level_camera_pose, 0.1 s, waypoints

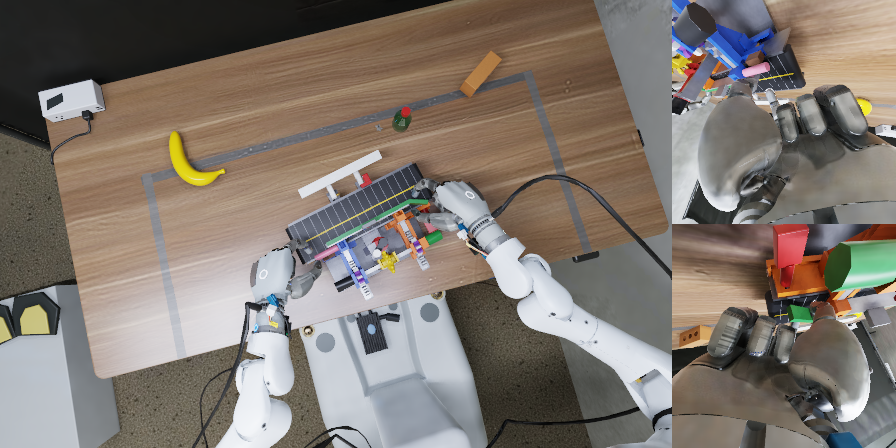R 184 1019 159, -52 85 3, -8 -1 -100, 26, tips -61 -147 229, -59 -180 229, -28 -145 132, -7 -147 129, 13 -153 122. L -45 978 35, 46 87 16, -58 16 80, 20, tips -65 152 216, -65 181 218, -33 152 123, -12 154 120, 8 159 113. Camera 1133, 0 99 11, 100 0 0
R546755290448585503492499400026t500500500i500500500m500500500r500500500l500500500 L489745259546587516442516580020t500500500i500500500m500500500r500500500l500500500

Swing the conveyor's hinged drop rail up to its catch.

R547755291448586503491498400028t500499500 L489745259546587516442515580022i500499500
